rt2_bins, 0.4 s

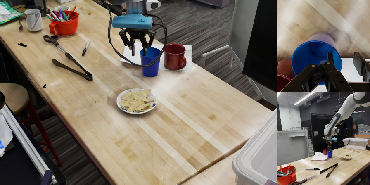R 580 -38 89, 3 -7 -100, -57 82 -8, 39. Camera -95 -855 690, 51 62 -60, 77 -64 0

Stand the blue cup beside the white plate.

0 128 127 128 127 128 128 255
